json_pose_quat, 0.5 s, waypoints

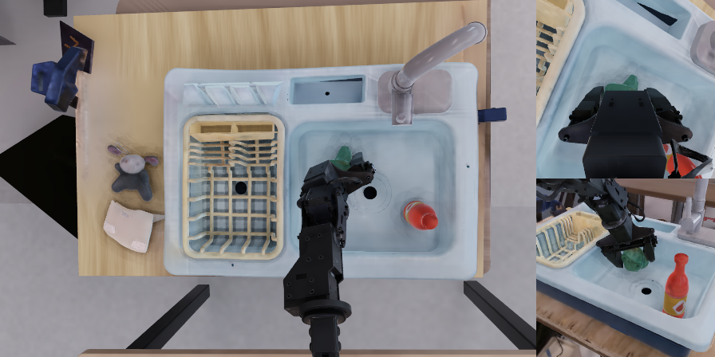R 333 -20 42, 39 -16 -91, 34 -89 30, 52. Camera 348 -14 739, -2 12 -99, -5 -99 -12
{"arm": {"position": [0.333, -0.020, 0.042], "rotation": [0.122, 0.956, 0.199, 0.177], "gripper": 0.052}}

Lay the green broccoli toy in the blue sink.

{"arm": {"position": [0.331, -0.020, 0.033], "rotation": [0.121, 0.956, 0.198, 0.178], "gripper": 0.012}}
